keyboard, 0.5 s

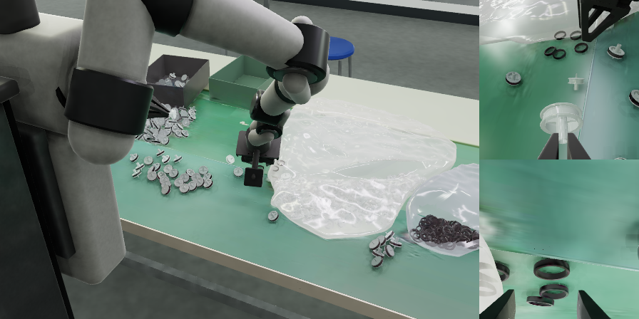R 52 665 994, 8 87 48, -99 0 16, 33. L -189 564 1063, 94 33 -12, -21 26 -94, 4. Camera 692, 0 55 83, 100 0 0

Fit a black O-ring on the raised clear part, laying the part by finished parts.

R> a1 r1 L> w1 x4
